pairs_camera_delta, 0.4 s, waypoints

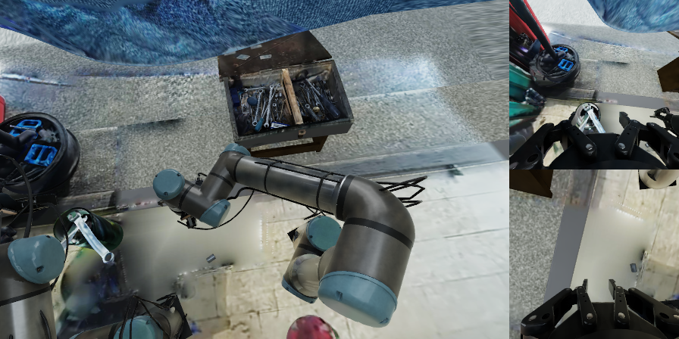R -223 155 950, -4 40 92, 37 86 -36, 48. L -548 89 688, -9 2 100, 97 -23 9, 88. Camera 1083, 0 -39 -92

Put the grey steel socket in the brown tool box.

R: position x=+41 y=+148 z=+16 rotation rx=+0.7 ry=-2.9 rz=-10.9 grip=+1 | L: position x=+0 y=+0 z=+0 grip=-1
